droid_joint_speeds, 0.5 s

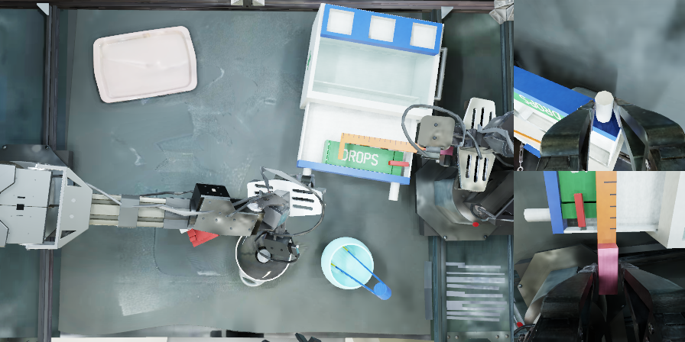R joints -47 -50 55 6 77 -38, 80 -365 152, 2 15 -99, 99 -16 0, 18. L joints -5 32 -7 33 37 66, 28 -122 79, 28 -52 -81, 12 86 -50, 14. Camera 1 -1 861, 6 -3 -100, 0 -100 3

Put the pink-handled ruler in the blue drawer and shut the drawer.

[0.00, 0.00, 0.00, 0.00, 0.00, 0.00, 1.00, -0.06, 0.00, 0.01, 0.03, 0.02, -0.08, 1.00]
